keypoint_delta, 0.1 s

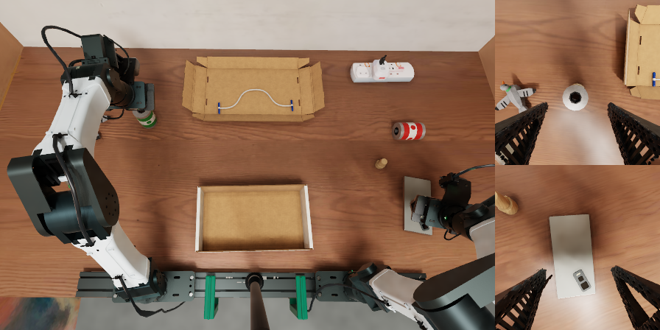R 505 728 131, 16 91 39, 97 -8 -21, 94. L -297 662 412, -3 92 40, 100 2 3, 88. Camera 790, 1 95 32, 100 -1 0

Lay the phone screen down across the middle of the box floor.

R497509498486498498496505500 L493521509505500497496499500
